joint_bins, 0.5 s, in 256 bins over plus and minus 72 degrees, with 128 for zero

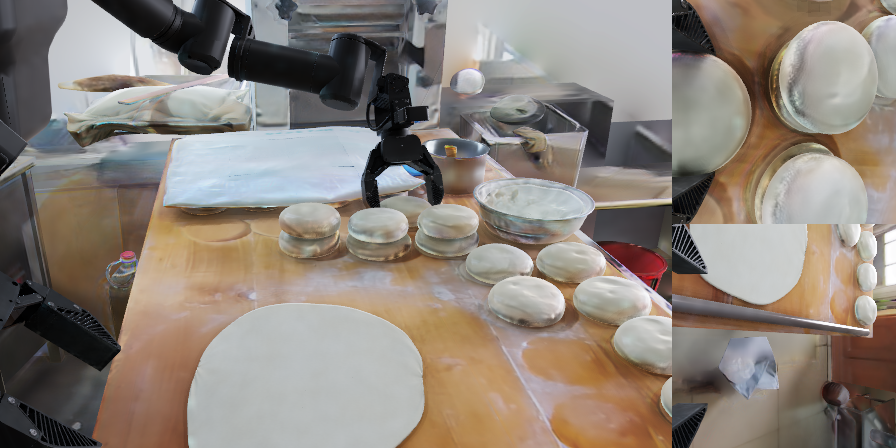R joints 41 -8 -60 -148 -8 60 59, 246 -471 163, 71 10 -70, 14 -99 0, 108. L joints -48 34 -44 -56 -8 14 -71, 555 253 0, 10 -45 -89, -98 -21 0, 102. Camera 389 -865 487, 3 92 -40, 100 -3 0

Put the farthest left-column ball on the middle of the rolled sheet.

128 128 128 128 128 128 128 254 128 133 130 113 129 139 123 229
